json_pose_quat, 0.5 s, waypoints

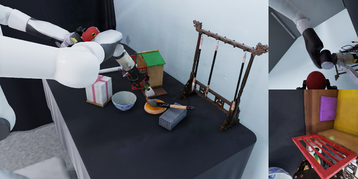R 623 -30 71, 55 -6 -83, 83 -9 55, 28. L 421 137 293, 29 -90 32, 55 -12 -83, 56. Camera 178 -813 621, 38 75 -54, 90 -45 0
{"right": {"position": [0.623, -0.030, 0.071], "rotation": [0.215, 0.712, 0.641, 0.191], "gripper": 0.028}, "left": {"position": [0.421, 0.137, 0.293], "rotation": [0.323, 0.059, 0.579, -0.746], "gripper": 0.056}}

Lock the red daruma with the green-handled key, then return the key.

{"right": {"position": [0.629, -0.030, 0.061], "rotation": [0.215, 0.711, 0.641, 0.191], "gripper": 0.025}, "left": {"gripper": 0.046}}
